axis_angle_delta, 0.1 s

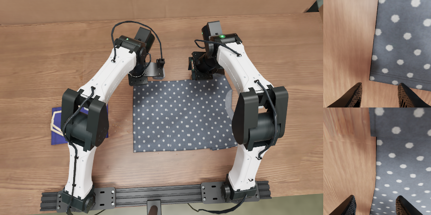R 437 -148 78, 12 32 -94, -99 -6 -15, 39. L 432 56 58, 8 -1 -100, -99 -7 -8, 39. Camera 68 -11 828, 30 -2 -95, -5 -100 0

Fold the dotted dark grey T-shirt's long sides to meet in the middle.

right position: -0.1 0.2 -1.2; rotation: 0.59 0.80 -0.13 2.3; gripper: 4.0
left position: 0.7 0.0 0.0; rotation: 0.64 -0.57 -0.52 2.9; gripper: 4.0
